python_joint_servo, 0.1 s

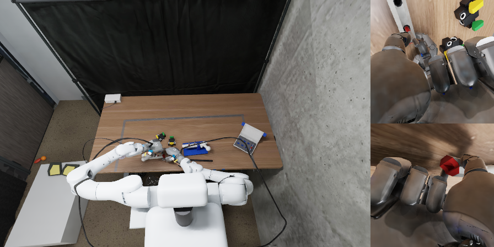R joints -34 -32 -74 -108 -20 -31 -12, 409 161 14, 0 58 -81, -100 0 0, 26, tips -61 -146 232, -59 -181 233, -30 -144 134, -9 -147 131, 10 -154 123. L joints -3 86 87 -124 52 -22 -7, 409 191 78, 18 18 -97, 66 -75 -2, 16, tips -58 155 221, -57 179 222, -30 153 127, -9 155 123, 10 161 115. Camera -190 -2 1392, 54 -2 -84, -5 -100 -1
right.servo_j([-0.593, -0.554, -1.296, -1.880, -0.357, -0.549, -0.206])
right.gripper.move(0.026)
right.move_thumb(-0.061, -0.146, 0.232)
right.move_index(-0.059, -0.181, 0.233)
right.move_middle(-0.030, -0.144, 0.134)
right.move_ring(-0.009, -0.147, 0.131)
right.move_little(0.010, -0.154, 0.123)
left.servo_j([-0.054, 1.496, 1.523, -2.156, 0.906, -0.378, -0.119])
left.gripper.move(0.016)
left.move_thumb(-0.058, 0.155, 0.221)
left.move_index(-0.057, 0.179, 0.222)
left.move_middle(-0.030, 0.153, 0.127)
left.move_ring(-0.009, 0.155, 0.123)
left.move_little(0.010, 0.161, 0.115)

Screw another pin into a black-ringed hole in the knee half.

right.gripper.move(0.000)
left.servo_j([-0.065, 1.494, 1.518, -2.168, 0.902, -0.385, -0.149])
left.gripper.move(0.000)
left.move_thumb(-0.055, 0.160, 0.219)
left.move_index(-0.055, 0.174, 0.221)
